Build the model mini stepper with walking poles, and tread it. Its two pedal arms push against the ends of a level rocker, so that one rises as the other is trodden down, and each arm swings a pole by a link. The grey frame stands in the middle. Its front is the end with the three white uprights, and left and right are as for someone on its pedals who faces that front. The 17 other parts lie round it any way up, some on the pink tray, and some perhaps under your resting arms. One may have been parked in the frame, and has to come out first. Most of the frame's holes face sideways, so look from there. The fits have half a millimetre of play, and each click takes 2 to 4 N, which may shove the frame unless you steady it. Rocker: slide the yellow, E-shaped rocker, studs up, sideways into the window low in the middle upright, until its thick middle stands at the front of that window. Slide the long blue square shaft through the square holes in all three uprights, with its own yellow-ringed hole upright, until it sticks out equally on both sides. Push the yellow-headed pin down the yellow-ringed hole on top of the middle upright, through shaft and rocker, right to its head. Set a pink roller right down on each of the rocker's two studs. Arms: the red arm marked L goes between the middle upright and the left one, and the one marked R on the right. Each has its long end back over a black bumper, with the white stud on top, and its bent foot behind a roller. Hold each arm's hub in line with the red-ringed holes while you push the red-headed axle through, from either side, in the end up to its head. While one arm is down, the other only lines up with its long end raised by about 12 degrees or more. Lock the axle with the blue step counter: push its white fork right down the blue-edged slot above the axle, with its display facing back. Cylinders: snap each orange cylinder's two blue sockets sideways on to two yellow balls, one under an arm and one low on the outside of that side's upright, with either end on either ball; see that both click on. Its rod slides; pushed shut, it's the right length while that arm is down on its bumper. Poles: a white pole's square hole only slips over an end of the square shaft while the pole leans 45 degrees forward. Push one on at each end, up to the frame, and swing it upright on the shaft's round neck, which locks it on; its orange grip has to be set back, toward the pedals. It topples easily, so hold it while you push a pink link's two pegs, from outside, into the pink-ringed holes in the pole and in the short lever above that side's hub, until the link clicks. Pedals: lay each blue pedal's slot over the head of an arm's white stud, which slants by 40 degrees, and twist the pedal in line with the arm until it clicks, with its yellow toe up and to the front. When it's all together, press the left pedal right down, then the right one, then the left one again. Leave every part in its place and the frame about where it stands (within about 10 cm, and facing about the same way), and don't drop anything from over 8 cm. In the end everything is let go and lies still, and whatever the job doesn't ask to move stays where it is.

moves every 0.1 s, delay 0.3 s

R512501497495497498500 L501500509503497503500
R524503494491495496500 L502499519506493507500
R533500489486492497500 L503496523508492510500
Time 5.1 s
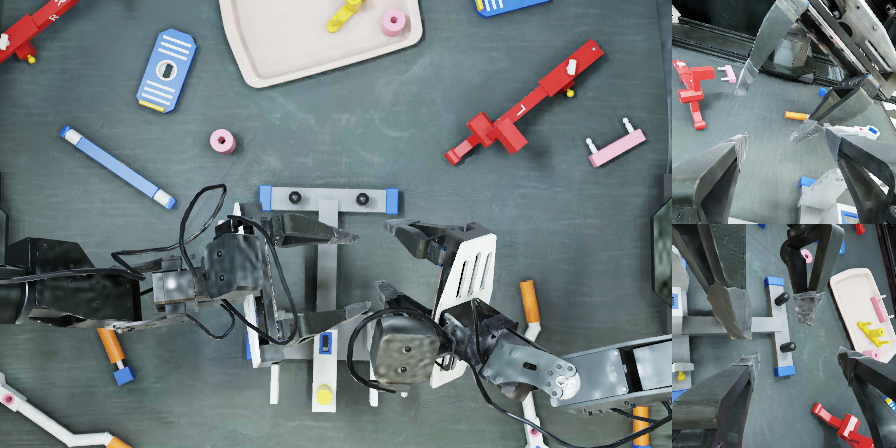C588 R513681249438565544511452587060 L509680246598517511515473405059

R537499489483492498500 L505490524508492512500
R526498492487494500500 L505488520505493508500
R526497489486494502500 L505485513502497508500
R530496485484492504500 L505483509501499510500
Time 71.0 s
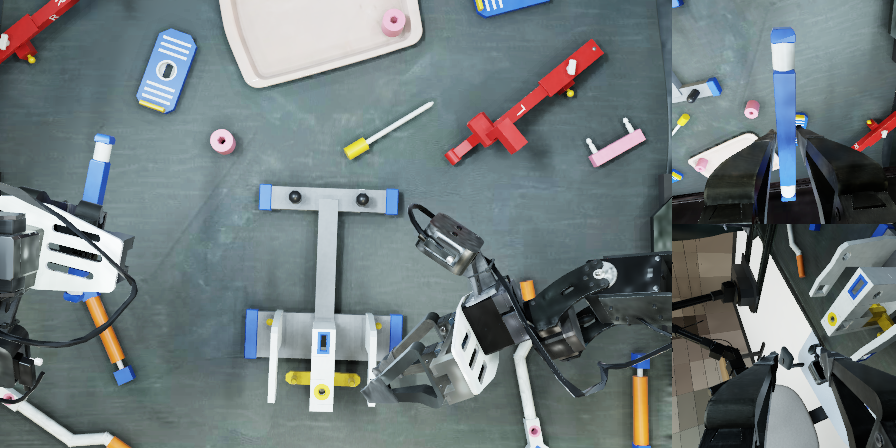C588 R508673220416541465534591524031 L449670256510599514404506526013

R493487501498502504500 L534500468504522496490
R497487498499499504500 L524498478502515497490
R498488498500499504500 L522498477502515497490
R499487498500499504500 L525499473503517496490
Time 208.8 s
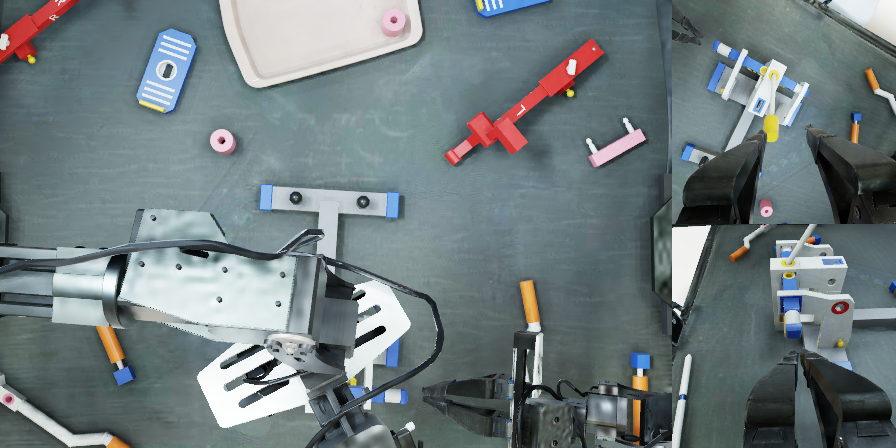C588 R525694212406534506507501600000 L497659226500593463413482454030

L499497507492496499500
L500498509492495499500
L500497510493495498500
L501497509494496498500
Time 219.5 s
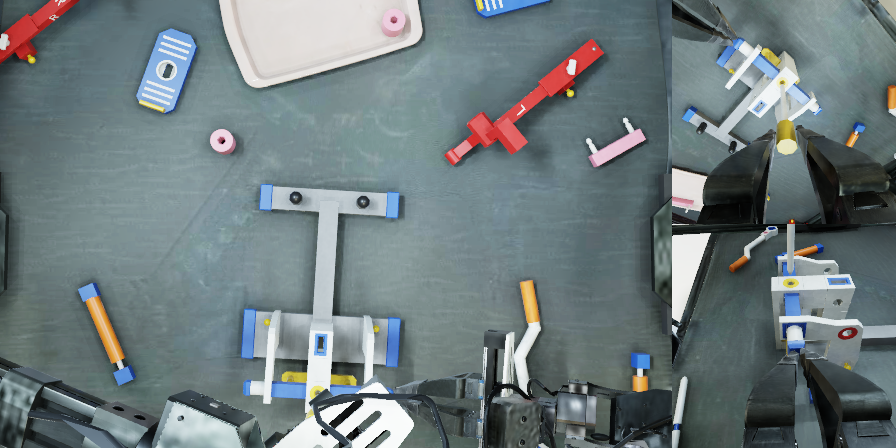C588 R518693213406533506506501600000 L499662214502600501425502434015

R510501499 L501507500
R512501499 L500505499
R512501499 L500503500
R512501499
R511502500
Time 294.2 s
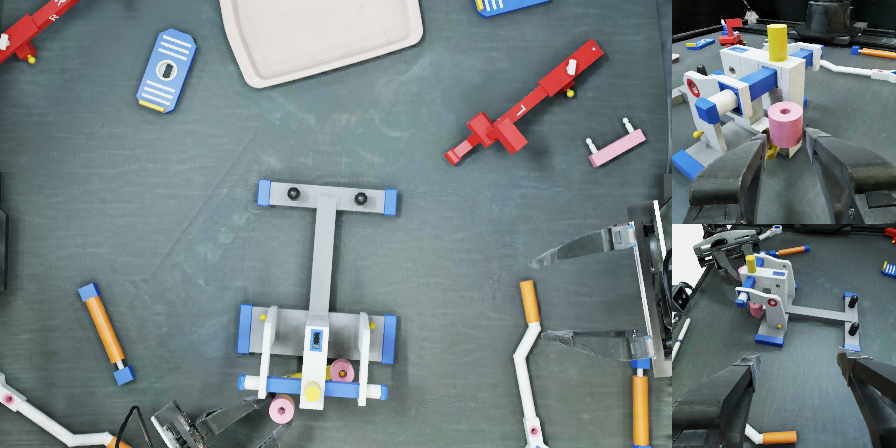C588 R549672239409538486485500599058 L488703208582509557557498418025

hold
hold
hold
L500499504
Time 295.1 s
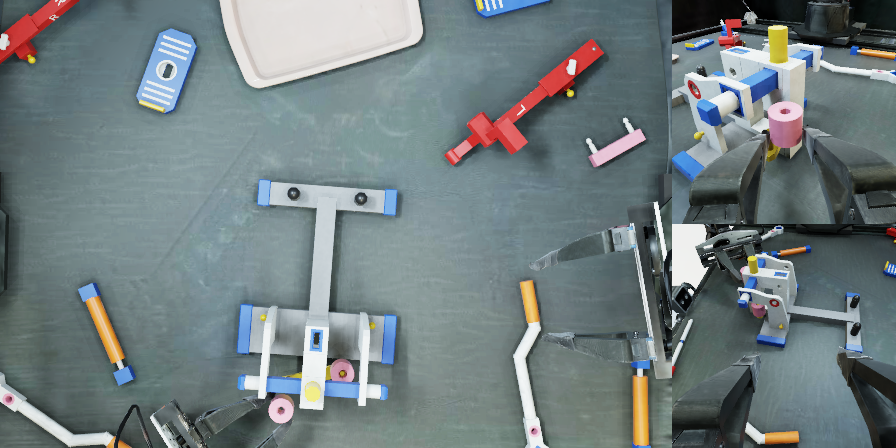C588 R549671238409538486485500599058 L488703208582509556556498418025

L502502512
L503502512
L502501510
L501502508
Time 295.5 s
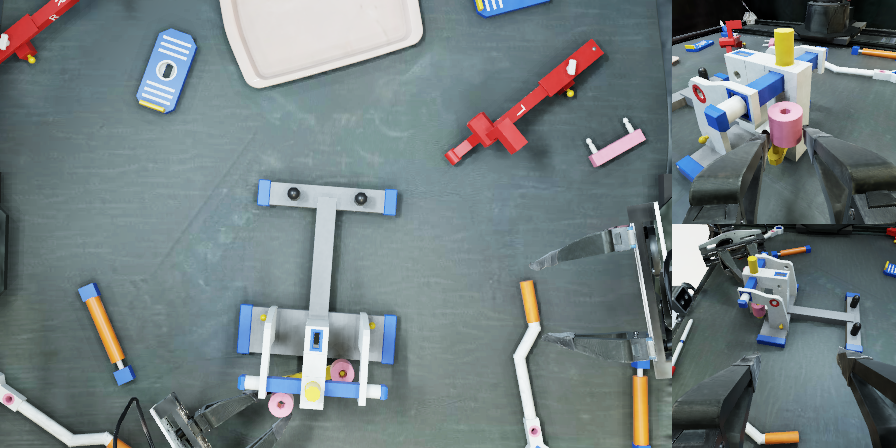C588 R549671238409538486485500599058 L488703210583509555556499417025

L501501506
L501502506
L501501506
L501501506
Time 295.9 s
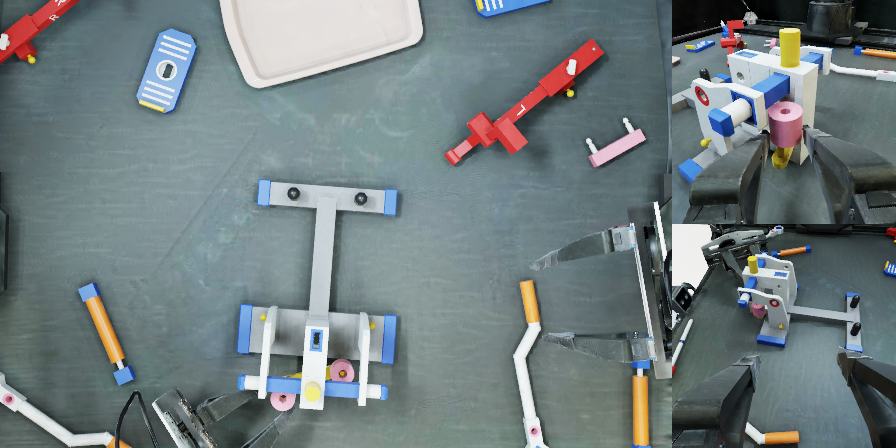C588 R549671238409538486485500599058 L488703212583509555556499417025

L500501504
L500501502
hold
hold
hold
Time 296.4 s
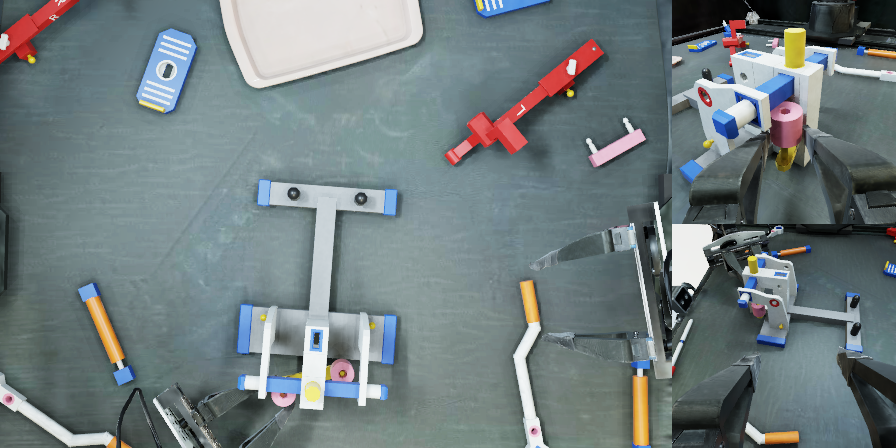C588 R549671238409538486485500599058 L488703213582509556556499417025

hold
hold
hold
hold
hold
L500501501501499500490
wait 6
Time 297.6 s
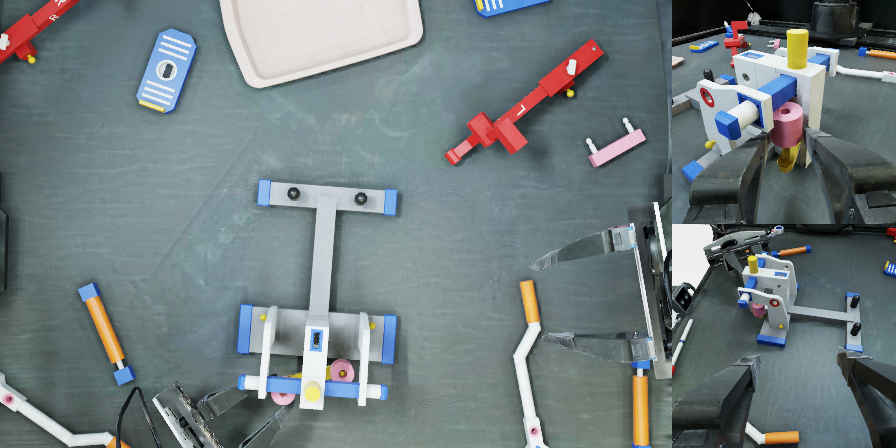C588 R549672238409538486485500599058 L488703213582509557557499418025

hold
hold
L500503500
L500505501
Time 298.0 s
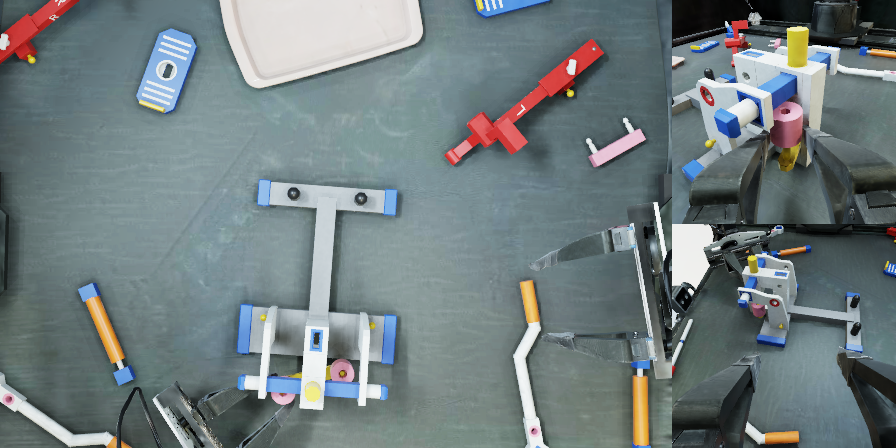C588 R549672238409538486485500599058 L488703213582508557557499418025

L500507500
L501508500
L501505500
L501505500
L500506499
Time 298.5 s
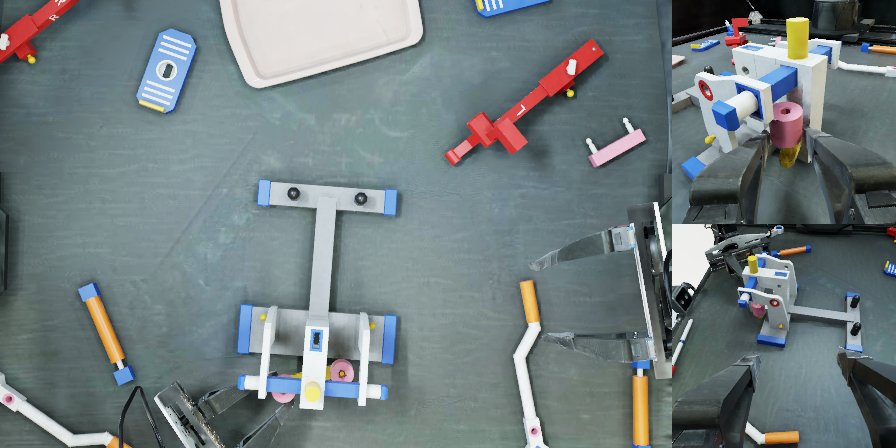C588 R549672238409538486485500599058 L488705214582508557557500418025

L500508499
L501506499
L500503499
hold
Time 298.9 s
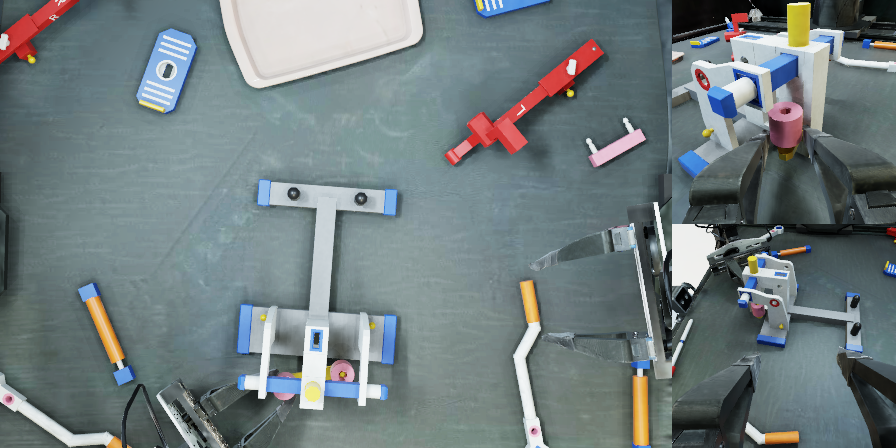C588 R549671238409538486485500599058 L488707214581509557558500418025

hold
hold
R504501508504501496500 L500500499499501499514
R508503517509502492500 L500499499499501499506
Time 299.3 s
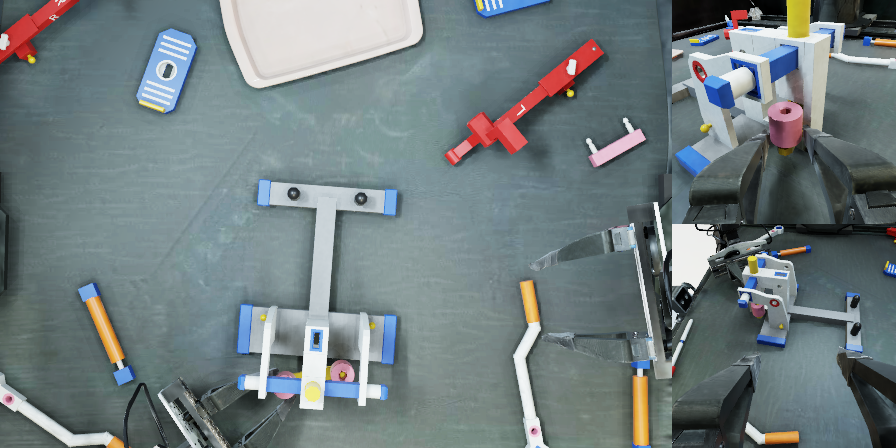C588 R549671238409538486485500599058 L488708214581508557558500418025

R514503528514503488500
R519502532516503486500
R526501531516502484500
R530501528515501483500
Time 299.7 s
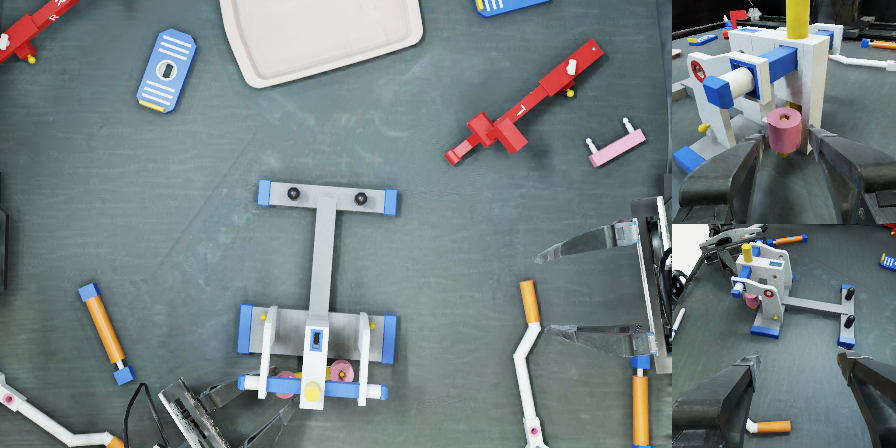C588 R550672241411545489485495599058 L489708213582508557557499418032

R530500525514499482471 L488499493
R528499523513498481471 L477498485
R518501524510497481483 L472495479
R508504524508495480500 L473491478
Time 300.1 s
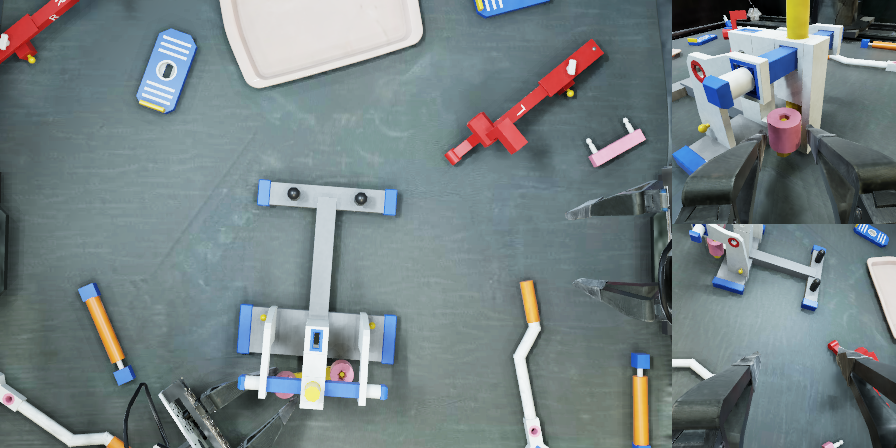C588 R558673251422562501483478596052 L488708214582508557557499418030

R497510528505495478500 L476485482
R490513530504493478500 L477482485
R489519532501493479500 L479475491500498503500
R489520534499493481500 L480469497499498507500
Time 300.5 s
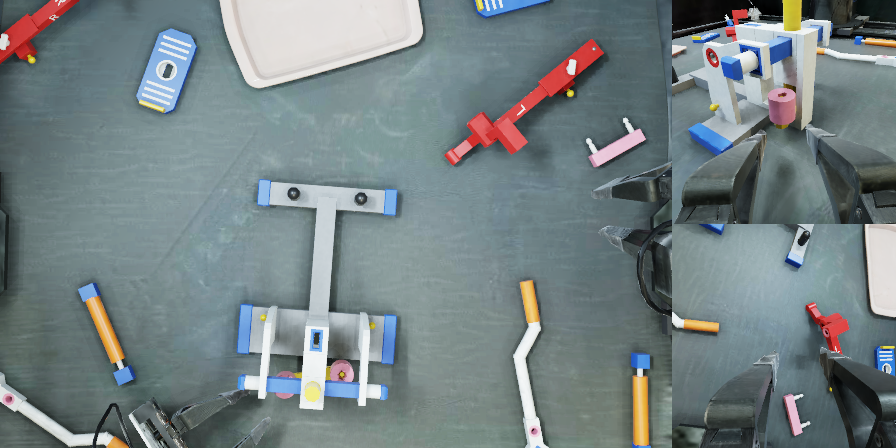C588 R563674260438578508472469591030 L480707207582508557557499418030

R493515526499495486500 L485473500498498506500
R495517524497495488500 L487473508497499508500
R495518525496493489500 L488470514497499511500
R496521529495494488500 L489467517497500512500
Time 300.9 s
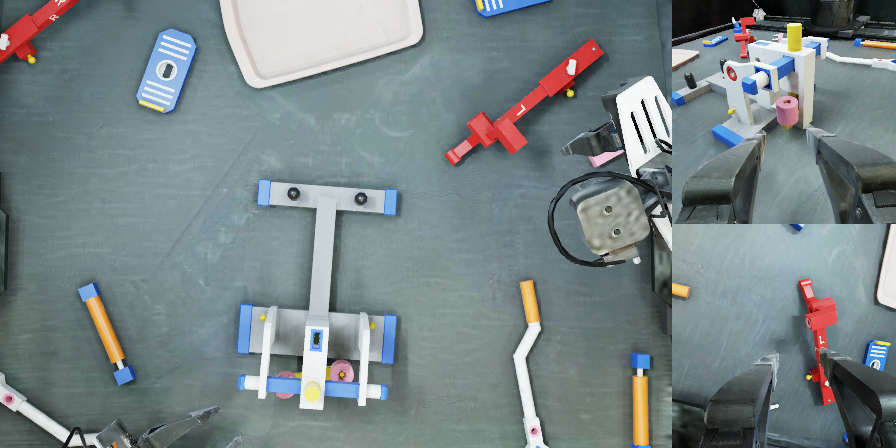C588 R559680271459591506456475586030 L473699205580512558559501419030

R498521527494495490500 L489468521496501513500
R500521525494494491500 L489470525495502514500
R501521523494494492500 L489470527494502514500
R502517519495496494500 L486474528494504513500
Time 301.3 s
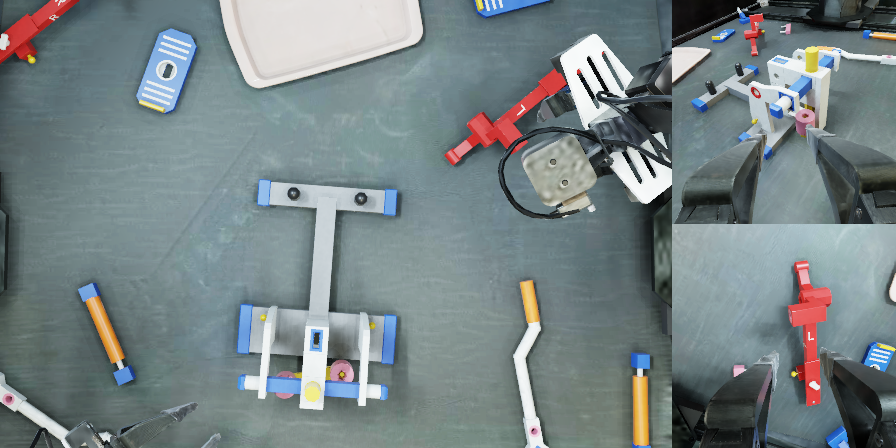C588 R556687281473596499445485583030 L469689208578524558558507419030

R503514516495496496500 L484476528494506512500
R503511513495497497500 L485479526494507511500
R503505508497499498500 L483481527494509510529
R503499503 L480482527493511509529
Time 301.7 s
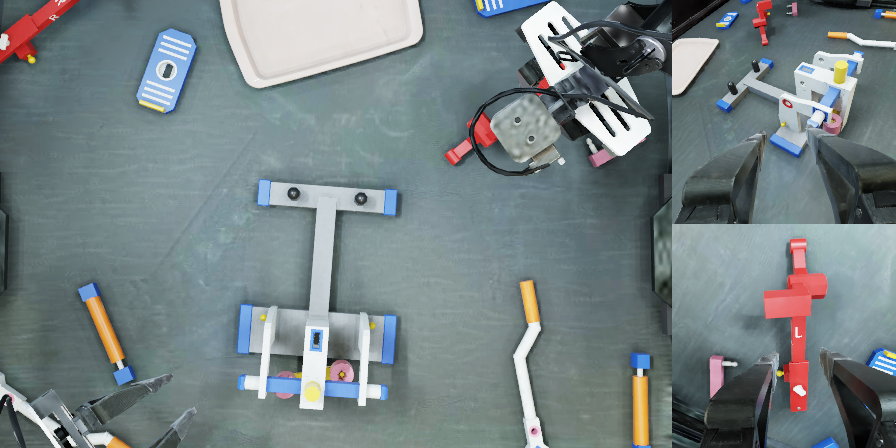C588 R555695289483598492439496579030 L464678218575540553553511416030

R502496499 L482486522494511508517
R503496499 L480488521494513505500
R503496499 L478489521494516504500
R502495499 L484493515495512503500
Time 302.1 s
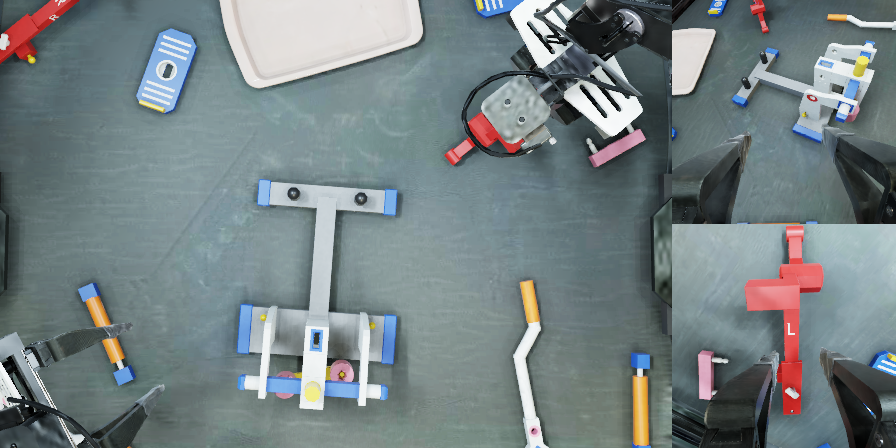C588 R555698291486598488437501578030 L458670227575553540542510410057

R502496500 L483495513496513500500
R502497499 L479494513496517498500
R502499499 L477494513496520495500
L478494511496520493500
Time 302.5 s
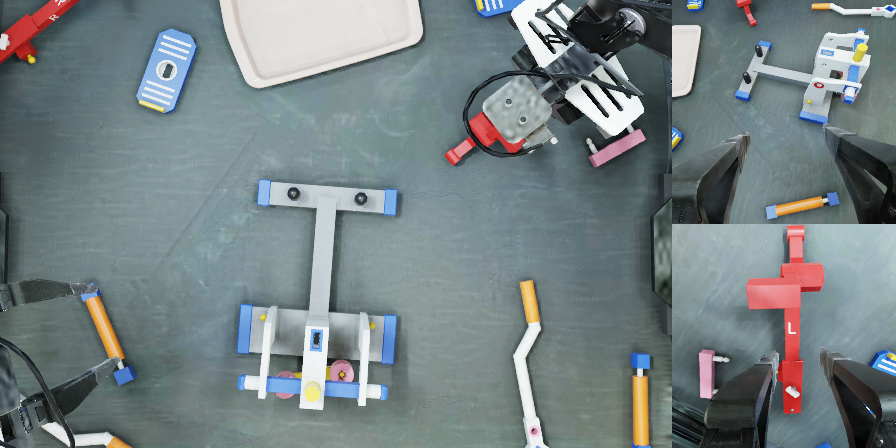C588 R555698291486598488437501578030 L451665235578558523526504404058

L480497505498519490500
L482499502499519489500
L491509492501518490500
L501516487502515491500
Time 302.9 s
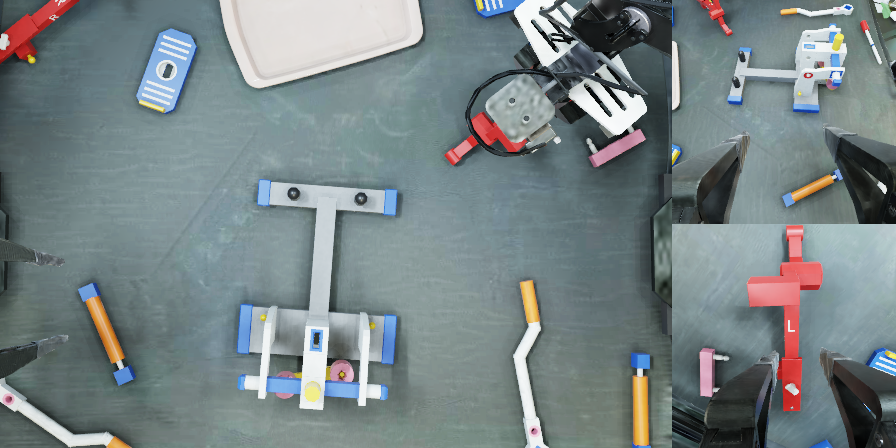C588 R556697292485598488437500578030 L442662240585552502503498400058

L504513487502510496500
L509511492500505498500
L513512494
L515512496
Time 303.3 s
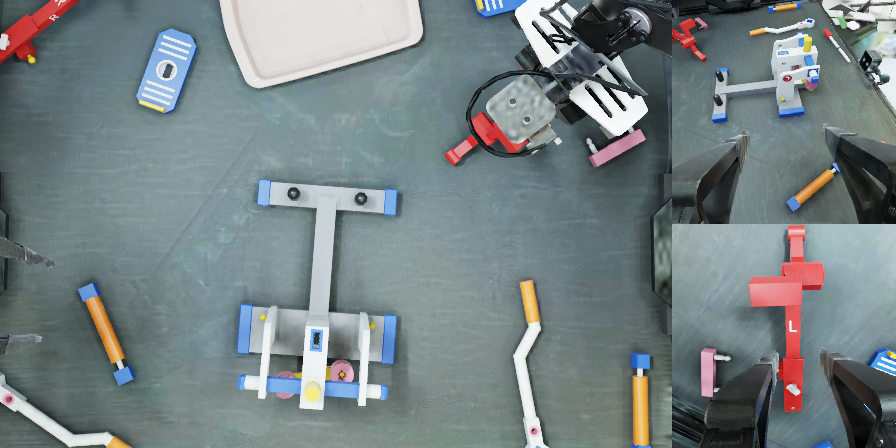C588 R556697291486598488437500578030 L439665239590542484483500402058

L513512497499500502500
L509508496
L508506499499499501500
L509506500
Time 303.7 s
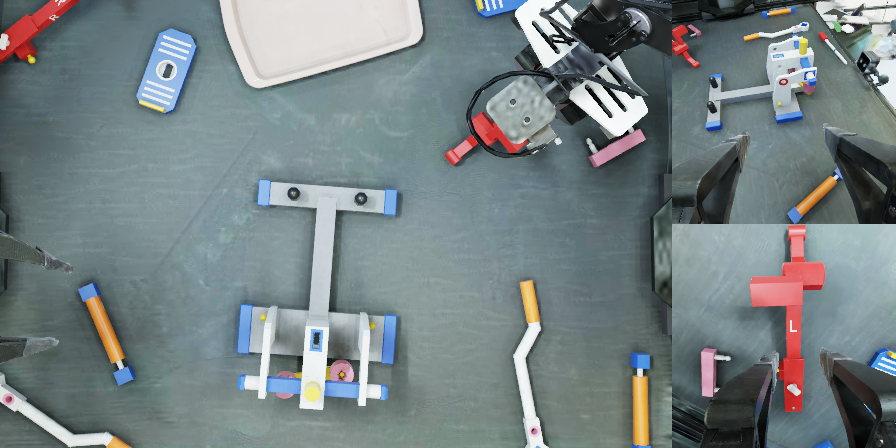C588 R556697291486598488437500578030 L442668238590539482480501402058

L510507502499498500500
L510506503
L509507502499498501500
L508504501
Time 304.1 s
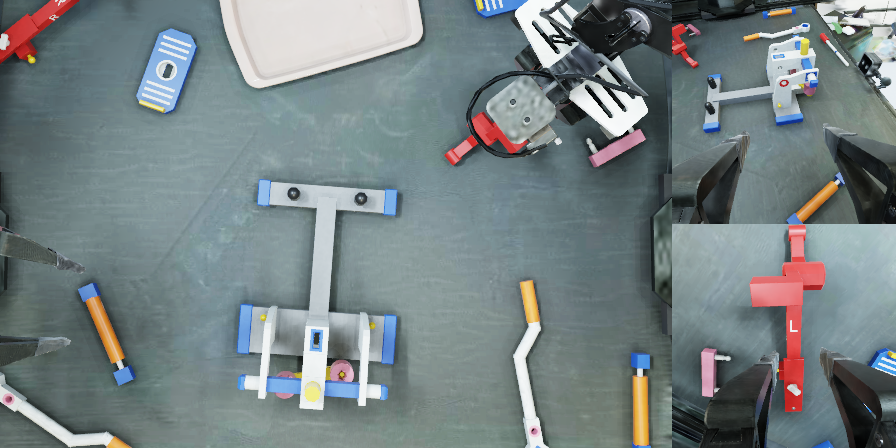C588 R556697291486598488437500578030 L444670239591539483481500402058

L505504499
L504502498
L503502498
L503503498
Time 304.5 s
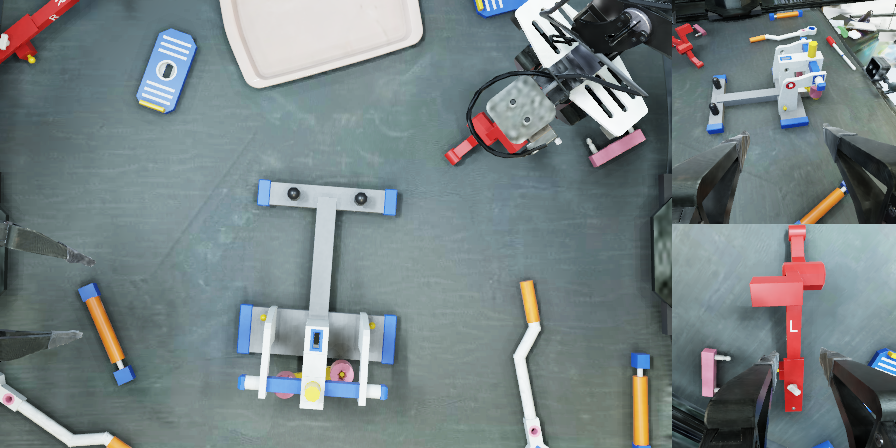C588 R556697291486598488437500578030 L446671240591537484484499401058

L503503497
L503500498
L502499499
L502497498
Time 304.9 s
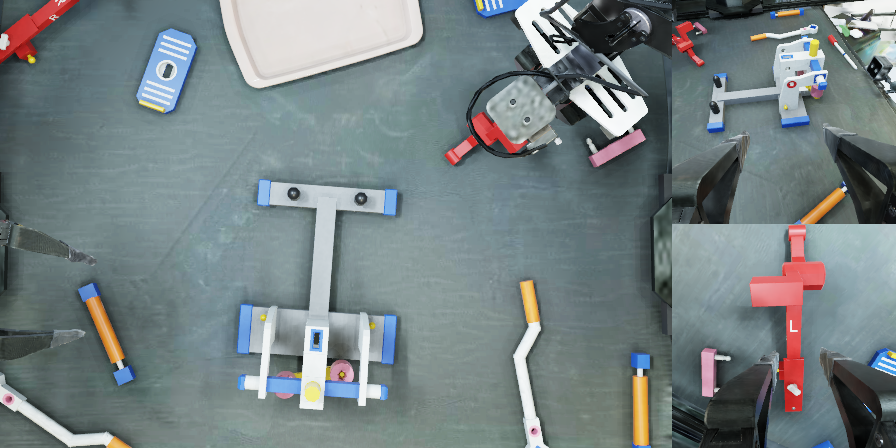C588 R556697291486598488437500578030 L446671240591538485484499401058

L501497499
L501497499
L501497499
hold
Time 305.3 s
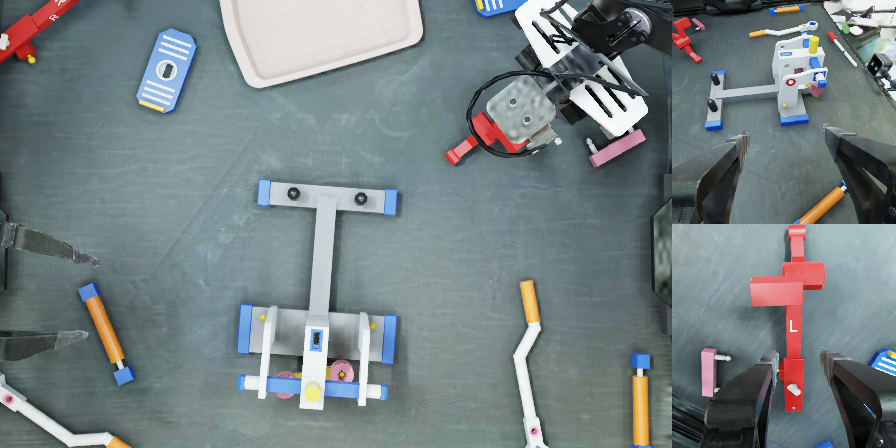C588 R556697291486598488437500578030 L446672240591539485484498401058

hold
hold
hold
hold
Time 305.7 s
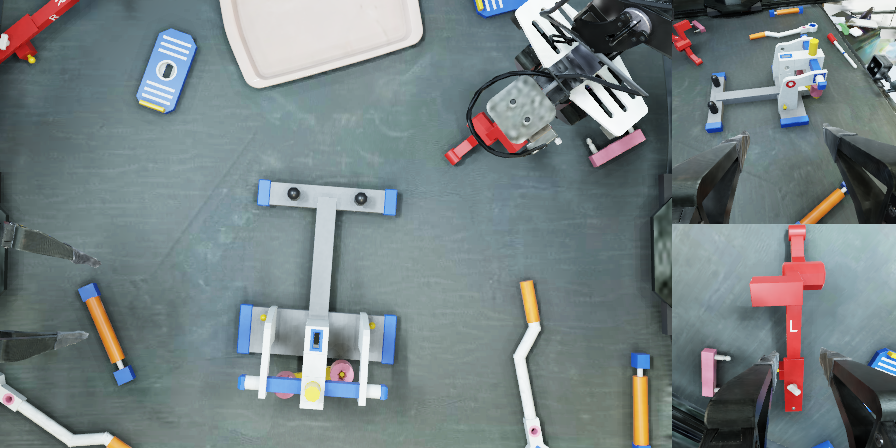C588 R556697291486598488437500578030 L447671239591539485484499401058

R498511498
R497520497
R498520496
R498519496
R498518495
R498517495
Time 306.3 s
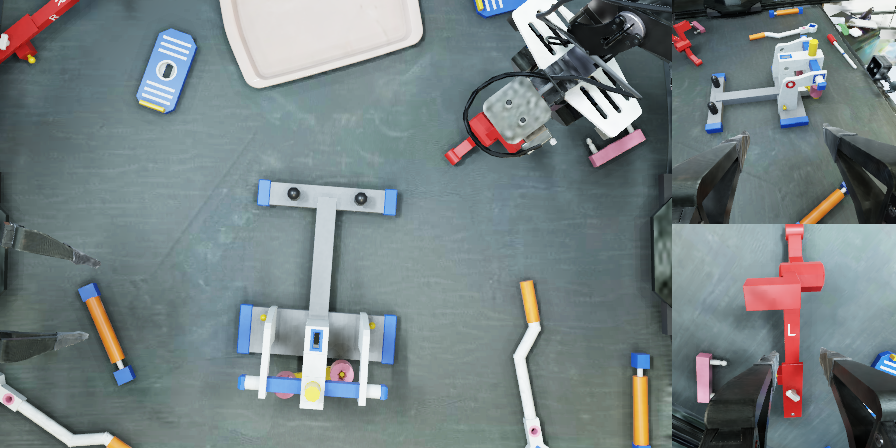C588 R555700292485598489438500578030 L447671239591539485484499401058

R499515494
R499513496
R499511496
R499511496
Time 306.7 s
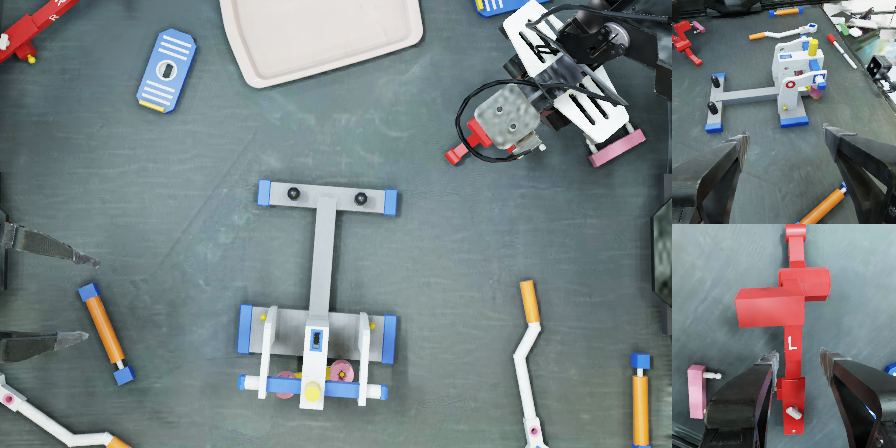C588 R555706291485598489438500578030 L447671239591539485484499401058

R499511495
R499511495
R500508495
R500505496
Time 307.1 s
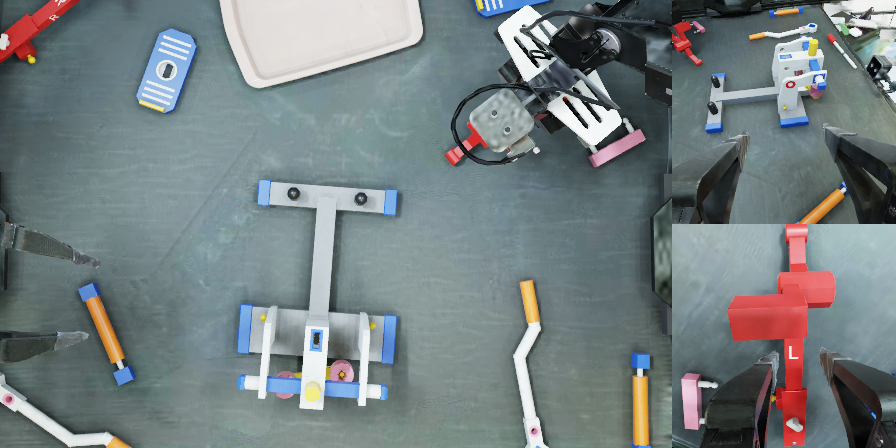C588 R554709291485598489438500578030 L447671239591539485484499401058

R501503496
R501503496
R501503497
R501503497
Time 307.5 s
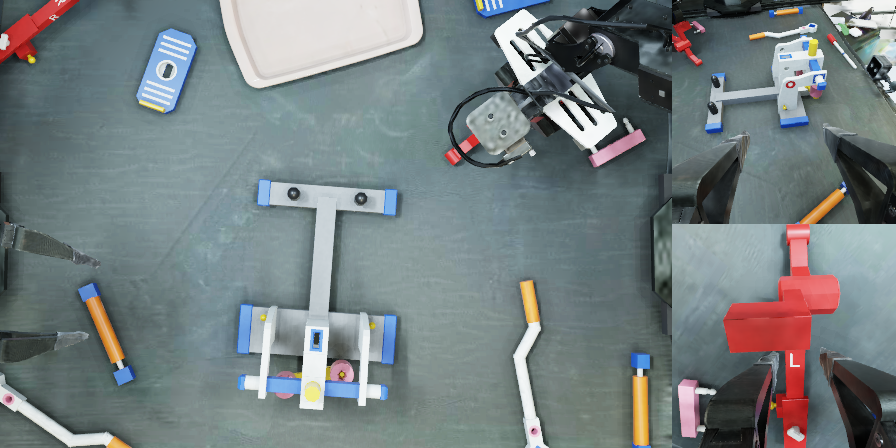C588 R554711290485598489438500578030 L447671239591539485484499401058

R500502497499500499475
R500501498500500499475
R500500499500500499487
R500500499500500499493
R500500500500500500493
R500500500500500500493
